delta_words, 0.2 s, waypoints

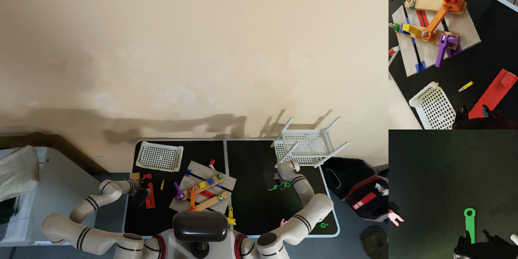R 485 1254 356, 16 99 3, -16 -1 99, 29. L -247 1177 334, 30 90 32, -63 44 -64, 34. Camera 1329, 0 87 50, 100 0 0

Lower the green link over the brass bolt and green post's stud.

R right 1 down 8 tipaway 0 open 1 L right 0 open 1
